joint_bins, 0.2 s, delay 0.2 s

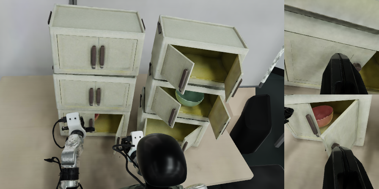R joints -35 -2 29 -33 57 53 -62, 311 45 152, 89 34 -30, 29 -94 -19, 0. L joints -34 32 11 -2 -47 40 8, 431 215 155, 98 -8 -17, -3 -96 27, 0. Camera -283 169 929, 73 -20 -65, -13 -98 15

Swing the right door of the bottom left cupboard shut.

109 137 128 168 117 110 148 0 133 141 150 109 100 148 119 0
